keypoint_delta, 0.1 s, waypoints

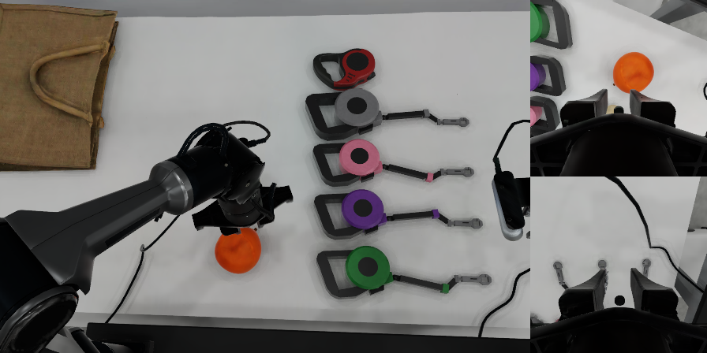R 359 732 215, -1 100 -1, -5 -1 -100, 30. L -81 715 221, -2 100 -1, -96 -2 -29, 28. Camera 864, -7 92 38, 100 7 0

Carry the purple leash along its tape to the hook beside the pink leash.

done
